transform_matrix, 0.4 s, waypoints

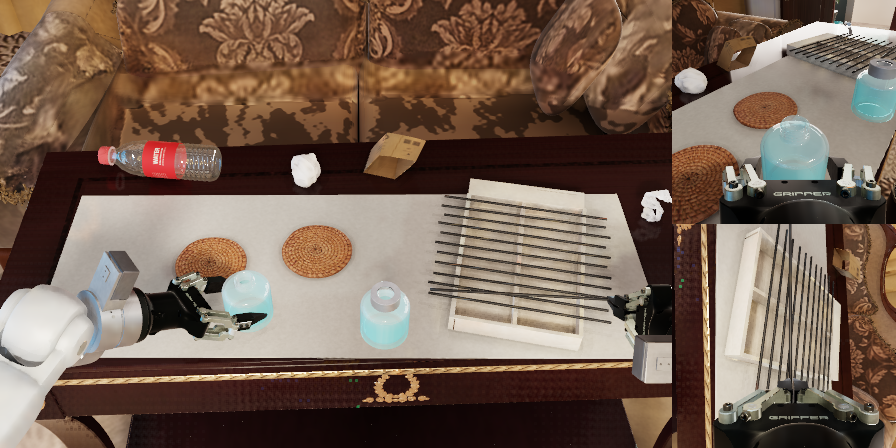R 625 -342 90, 79 16 -60, 61 -3 79, 2. L 673 143 34, 51 -70 -50, -81 -58 0, 68. Camera 8 -3 886, 69 2 -72, 1 -100 -2
right matrix: -0.108 0.607 0.787 0.625 0.987 -0.029 0.158 -0.342 0.119 0.794 -0.596 0.090; gripper: 0.002
left matrix: 0.288 -0.811 0.509 0.673 -0.406 -0.585 -0.702 0.143 0.868 -0.004 -0.497 0.034; gripper: 0.068

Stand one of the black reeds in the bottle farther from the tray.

right matrix: -0.146 0.581 0.801 0.635 0.986 0.016 0.168 -0.340 0.085 0.814 -0.575 0.128; gripper: 0.000
left matrix: 0.290 -0.811 0.509 0.673 -0.406 -0.586 -0.702 0.143 0.867 -0.003 -0.499 0.034; gripper: 0.058
